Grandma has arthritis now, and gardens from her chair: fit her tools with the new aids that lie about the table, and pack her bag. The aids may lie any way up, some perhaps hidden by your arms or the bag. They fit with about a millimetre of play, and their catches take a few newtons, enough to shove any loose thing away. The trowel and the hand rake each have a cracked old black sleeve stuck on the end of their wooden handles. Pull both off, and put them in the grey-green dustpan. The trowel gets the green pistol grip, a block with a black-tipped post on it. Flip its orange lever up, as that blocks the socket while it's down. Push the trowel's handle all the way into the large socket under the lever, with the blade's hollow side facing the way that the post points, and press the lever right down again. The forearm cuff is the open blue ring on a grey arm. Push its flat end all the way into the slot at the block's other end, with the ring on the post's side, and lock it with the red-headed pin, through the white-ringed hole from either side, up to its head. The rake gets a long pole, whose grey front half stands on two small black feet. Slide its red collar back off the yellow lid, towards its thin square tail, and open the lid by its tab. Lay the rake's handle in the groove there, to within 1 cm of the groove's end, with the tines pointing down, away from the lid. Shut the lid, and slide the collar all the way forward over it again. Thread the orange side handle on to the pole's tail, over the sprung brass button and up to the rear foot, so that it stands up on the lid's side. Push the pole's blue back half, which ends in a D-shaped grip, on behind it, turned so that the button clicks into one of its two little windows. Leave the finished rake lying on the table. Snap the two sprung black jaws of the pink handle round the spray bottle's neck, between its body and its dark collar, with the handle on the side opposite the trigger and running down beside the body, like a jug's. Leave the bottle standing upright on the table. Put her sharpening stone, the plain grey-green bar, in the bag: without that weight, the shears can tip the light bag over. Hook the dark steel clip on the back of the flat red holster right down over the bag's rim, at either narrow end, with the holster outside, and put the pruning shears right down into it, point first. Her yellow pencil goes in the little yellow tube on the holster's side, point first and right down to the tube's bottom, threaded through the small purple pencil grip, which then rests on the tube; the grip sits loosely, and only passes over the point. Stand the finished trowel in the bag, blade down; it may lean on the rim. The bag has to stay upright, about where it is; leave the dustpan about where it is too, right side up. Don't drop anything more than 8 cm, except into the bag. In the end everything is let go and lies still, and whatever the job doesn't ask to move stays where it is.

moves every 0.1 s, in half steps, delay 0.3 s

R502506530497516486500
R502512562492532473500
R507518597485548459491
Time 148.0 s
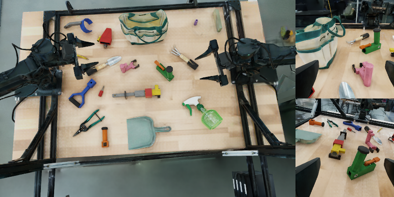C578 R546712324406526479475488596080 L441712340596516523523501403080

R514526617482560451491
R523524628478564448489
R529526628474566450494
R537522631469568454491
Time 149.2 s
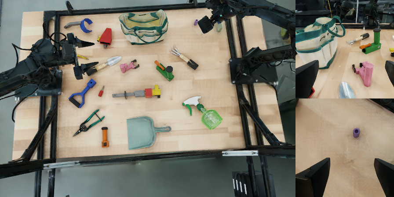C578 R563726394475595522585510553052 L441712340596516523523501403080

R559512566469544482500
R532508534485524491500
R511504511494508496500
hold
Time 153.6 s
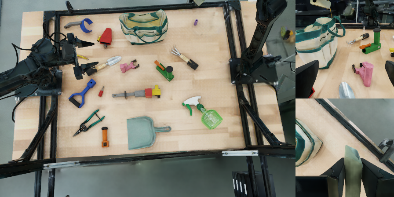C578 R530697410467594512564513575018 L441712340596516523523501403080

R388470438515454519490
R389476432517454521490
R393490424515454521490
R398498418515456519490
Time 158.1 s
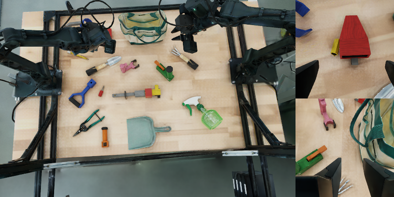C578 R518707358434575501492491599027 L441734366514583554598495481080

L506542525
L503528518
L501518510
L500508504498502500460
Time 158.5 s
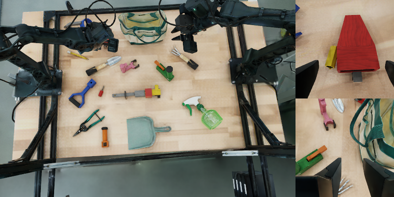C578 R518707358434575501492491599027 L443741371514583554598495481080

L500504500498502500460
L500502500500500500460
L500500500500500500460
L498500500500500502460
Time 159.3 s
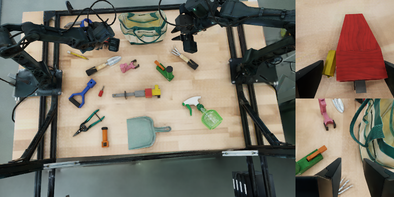C578 R518707358434575501492491599027 L443744373514584553598496480068

L500440502
L500480500
hold
hold
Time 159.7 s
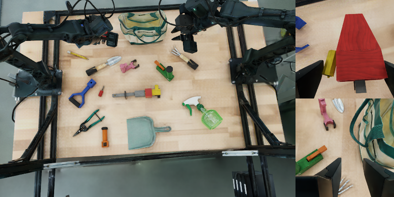C578 R518707358434575501492491599027 L443731373514583553598496480068

hold
L506470504493480481490
L514442505487462463490
L524422506476440444490
L530418506469430436490
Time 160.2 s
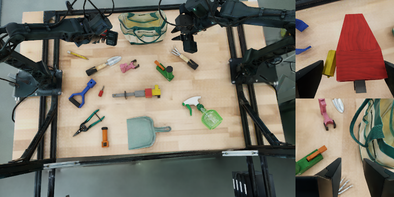C578 R518707358434575501492491599027 L443729373515583553598494482068

L531428508463424431490
L531442508461424431490
L534458506457424433490
L535462509457426435490
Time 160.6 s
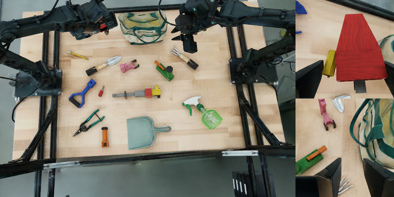C578 R518707358434575501492491599027 L448713376526584547583456534068

L535472509450426436490
L533480508448428438490
L533498508444428440490
L535512509440430442490
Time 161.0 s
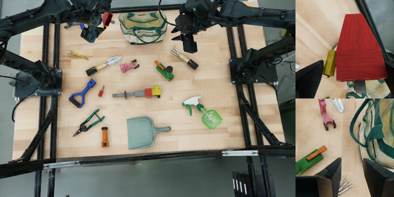C578 R518707358434575501492491599027 L452707378538583541536446576068

L532528506445442452490
L526532506455454461490
L514520501478478478490
L504508500492494493490
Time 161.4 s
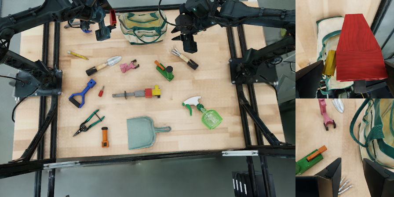C578 R518707358434575501492491599027 L458708379552579533474477594068

hold
hold
hold
hold
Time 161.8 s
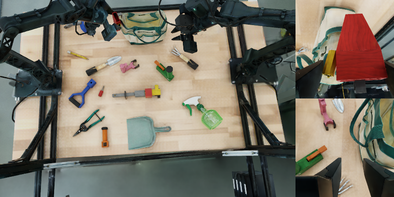C578 R518707358434575501492491599027 L461712379557576531458495591068

L504506500498488502490
L506514502498476504490
L504524502498482504490
L500532502500494502490
L498538500
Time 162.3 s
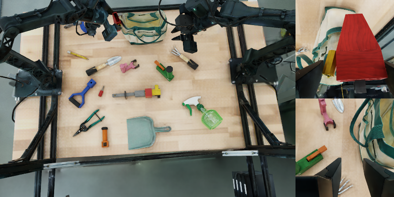C578 R518707358434575501492491599027 L461713379553578534452495588068

L496538498
L496534498
L494534496
L494526494
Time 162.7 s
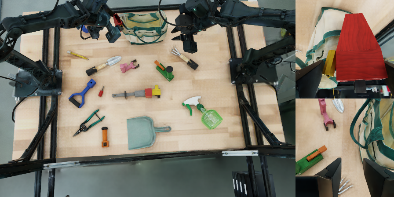C578 R518707358434575501492491599027 L462716380554575538449494586068

L492522495
L492520495496500504490
L492520495496500504490
L494520494496500506490
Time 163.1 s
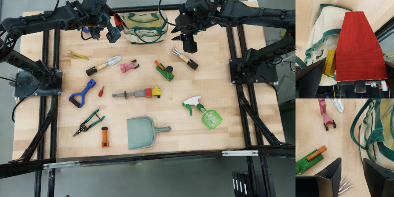C578 R518707358434575501492491599027 L462716381556573539449494586068

L494518494496500506490
L494520496496500506490
L492520495496500506490
L492520493498500506490
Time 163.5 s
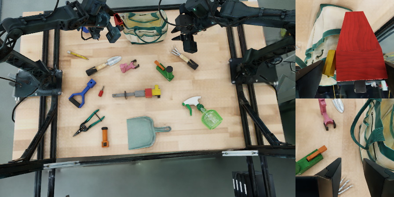C578 R518707358434575501492491599027 L462716381556573539449494586068

L494518496
L492520495496500506490
L494520494496500504490
L494520494
L492508495
L494496496498500502490
L496482496498500500490
L496476496498502498490
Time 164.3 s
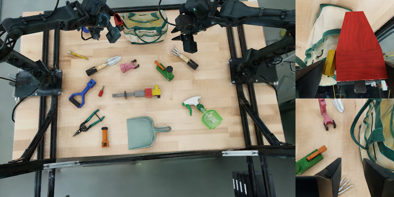C578 R518707358434575501492491599027 L462716381556573539449494586068

L503470492498496502490
L511472489494492506490
L515480487493488510490
L515492489491486513490
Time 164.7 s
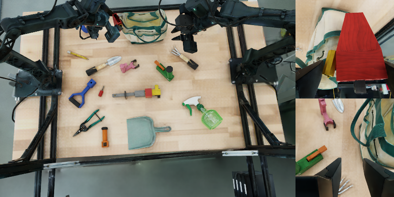C578 R518707358434575501492491599027 L461714379555576536449495586068

L511498493495492510490
L504498498
hold
hold
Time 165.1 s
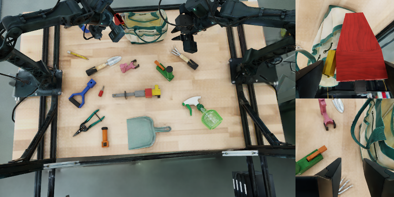C578 R518707358434575501492491599027 L464711377545581537442495582068

hold
L504504500
L510506505498500502490
L508516503
L502524500
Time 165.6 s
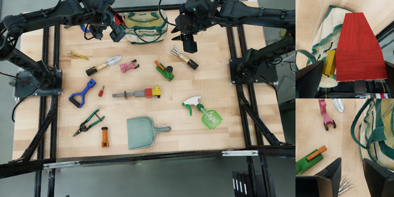C578 R518707358434575501492491599027 L464711377545581537442495582068

L496530496
L492528495
L494524496
L494524496
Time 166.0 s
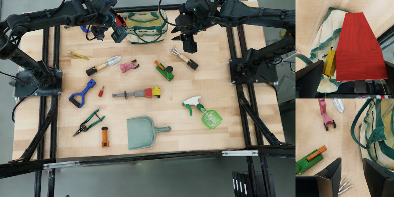C578 R518707358434575501492491599027 L465715377545582536443495582068

L496520498
L498516498
L500508498
hold
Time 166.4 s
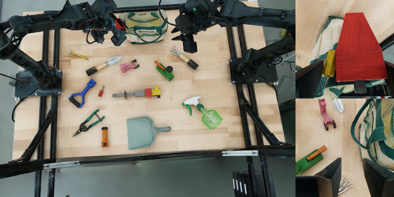C578 R518707358434575501492491599027 L463720377545582536443495582068

hold
hold
hold
hold
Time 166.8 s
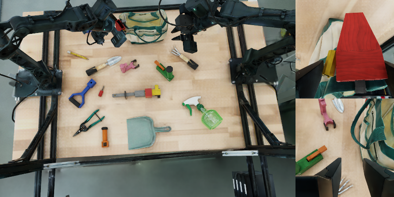C578 R518707358434575501492491599027 L464721376545581537443495582068

hold
L500500502500500502514
L498500500500500502512
L500500500500500500511
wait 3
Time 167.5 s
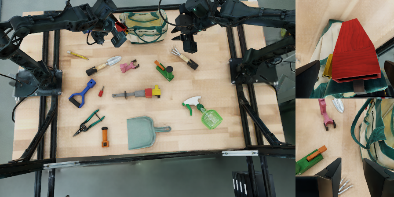C578 R518707358434575501492491599027 L463722376544582536443495582079

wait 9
L492486493
L483472487
L473448462502514506500
L466434439503526512500
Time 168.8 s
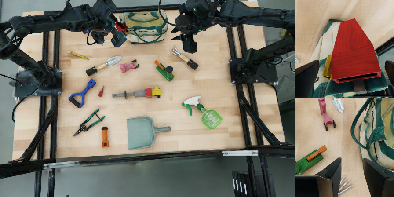C578 R518707358434575501492491599027 L463721376545582536443495582079

L478444410510560525500
L496466389514586535500
L501486380517602537500
L497496379517602535500
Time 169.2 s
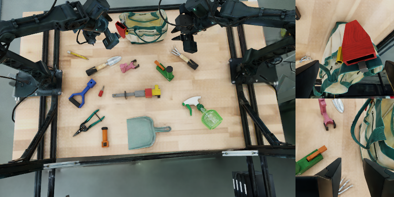C578 R518707358434575501492491599027 L458710368544584532454490589079

L489512381514602531500
L486516383514604529500
L480524384512606525500
L478528384510606523500
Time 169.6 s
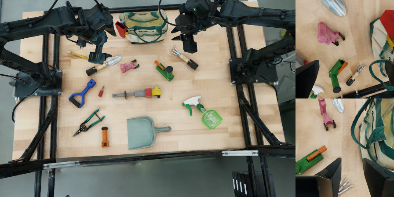C578 R518707358434575501492491599027 L458707342537593509533478592079

L472536388509606521500
L470538390507608519500
L466546393503608516500
L462552393501608516500
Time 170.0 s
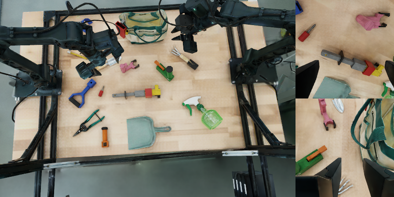C578 R518707358434575501492491599027 L455712319522597492589484542079

L457566395499608516500
L455576399497608516500
L462572419495588512500
L468564438493570510500
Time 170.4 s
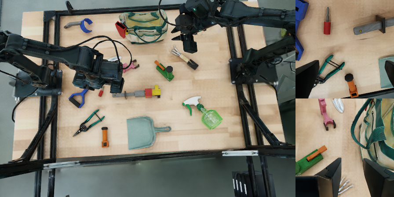C578 R518707358434575501492491599027 L450720300503599484597493478079

L484536469496536506500
L493514489498512502500
hold
hold
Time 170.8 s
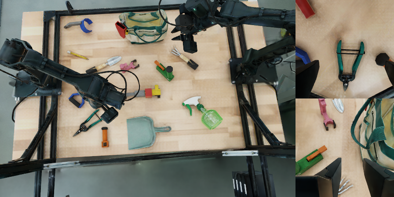C578 R518707358434575501492491599027 L443733284486597483571498429079

hold
hold
hold
L498516498
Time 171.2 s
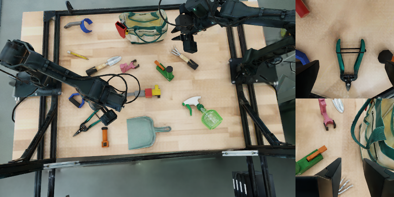C578 R518707358434575501492491599027 L443734283485597482569498428079

L496534494502500500500
L493550489
L491558485
L491556489
L491548491
L494532494
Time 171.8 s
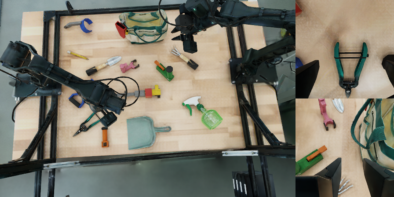C578 R518707358434575501492491599027 L441743281485597483569498428079

L496520496
L498508498502500500460
L498504500502502500460
L500500500500500500460
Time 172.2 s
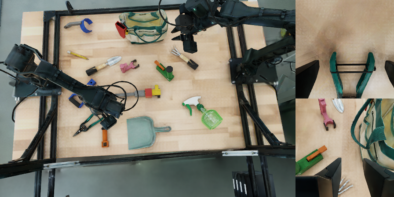C578 R518707358434575501492491599027 L440750280485597483569498427079

L500500500500500500460
L500500500500500500460
L500500500500500500460
L500478500
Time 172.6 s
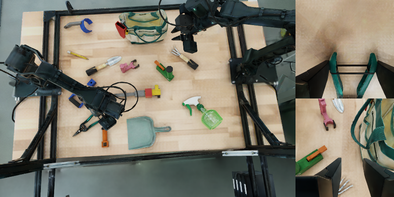C578 R518707358434575501492491599027 L440750280485597484569498427054

L498454500
L500428500
L498412500
L500444500
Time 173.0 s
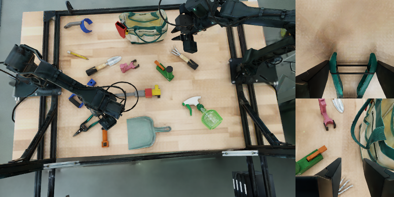C578 R518707358434575501492491599027 L440746280485598484569498427054

L500480500
hold
hold
hold
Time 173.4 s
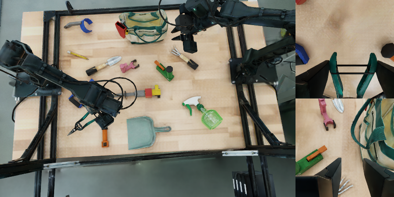C578 R518707358434575501492491599027 L440735280485597484569499427054

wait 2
R485480511498502506500 L514482525501502486490
R468456522495504514500 L531466548502504470490
R443442538492508525506 L546444580505502452490
R426440549490508533506 L553434594510502445490
R415454560489508537509 L555428604516500443490
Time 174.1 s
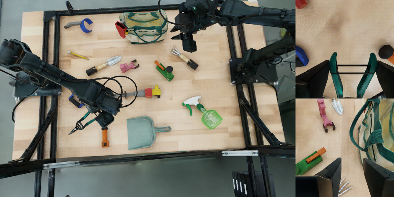C578 R515703360431572501493492599027 L443732284494599484568493427054

R413468564489506537506 L552430608520498443490
R426494555492504531506 L544430609526494448490
R441510544494504526500 L542430611530492450490
R470514524497502514500 L538428613533488454490
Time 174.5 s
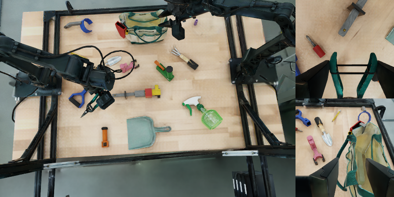C578 R500694371416554501500499600036 L453718303531595492560474425054

R491506507 L534430615535486456490
L528430616539482461490
L524432618541480463490
L517430620542476467490
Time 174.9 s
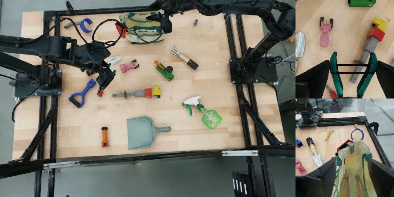C578 R492695377410543501502502600039 L461704325560579514557471423054

L511430619542474469490
L505428619544472473490
L503430619544468475490
L499440602537470481490
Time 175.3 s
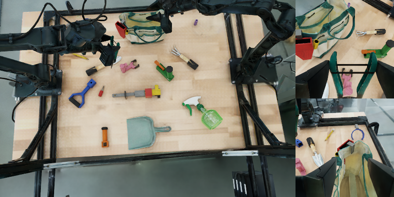C578 R492695377410543501502502600039 L465692346571558540561478424054

L496452584529474486490
L496464562521480491490
L495472548517484493490
L496484526508492497490
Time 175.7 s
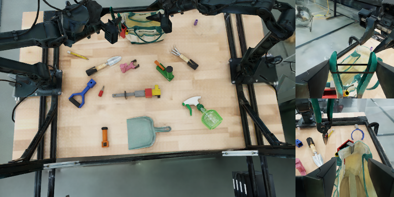C578 R492695377410543501502502600039 L466679368568532566572488432054

L499494508
hold
hold
hold
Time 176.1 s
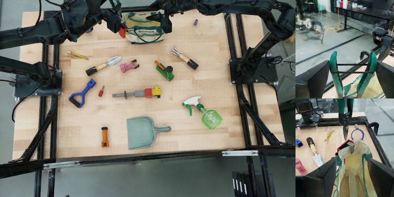C578 R492695377410543501502502600039 L465675376563523574577492437054

hold
L502506504
L504512506498500502490
L504522504
L502528502
L502536500
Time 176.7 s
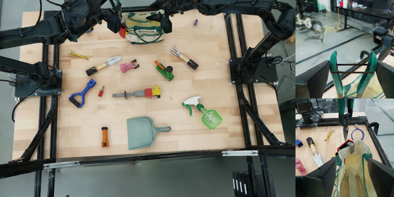C578 R492695377410543501502502600039 L466676376563524574578492437054

L502542500
L502548500
L502552500
L502548498
